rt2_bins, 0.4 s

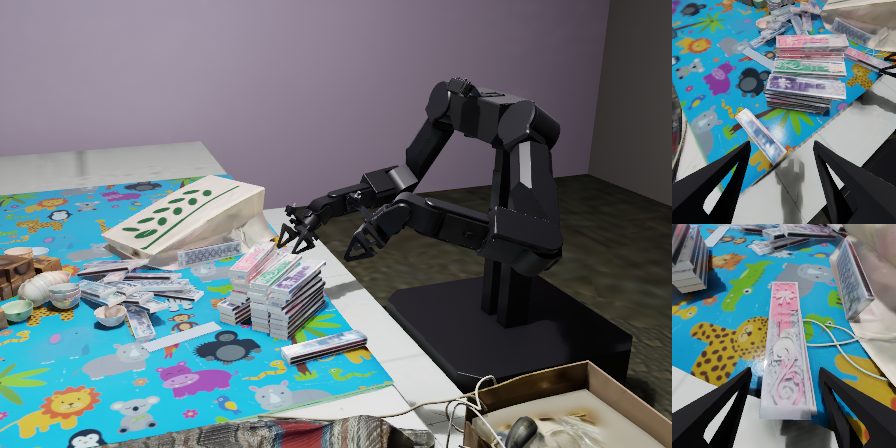R 527 -270 31, 76 25 -60, 32 -95 0, 77. L 520 279 233, 57 -42 -71, -60 -80 -1, 72. Camera 1076 1686 853, -32 -88 -34, -94 34 0

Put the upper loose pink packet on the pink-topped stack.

0 128 128 128 128 127 128 161 128 128 128 128 128 128 72
